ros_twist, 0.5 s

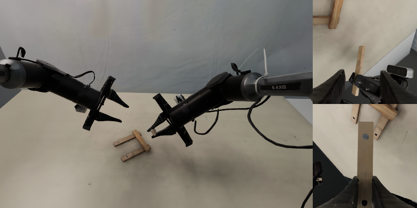R 322 7 145, -7 76 -65, -55 -57 -61, 17. L 371 109 173, 7 -80 -59, 70 -38 60, 43. Camera -1 5 507, 78 -1 -63, 1 -100 2

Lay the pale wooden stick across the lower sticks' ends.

right_twist: {linear: {x: 0.022, y: -0.032, z: 0.066}, angular: {x: 0.39, y: 0.24, z: -0.42}}
right_gripper: {position: 0.000}
left_twist: {linear: {x: -0.005, y: -0.091, z: 0.040}, angular: {x: -0.35, y: 0.11, z: 0.10}}
left_gripper: {position: 0.044}
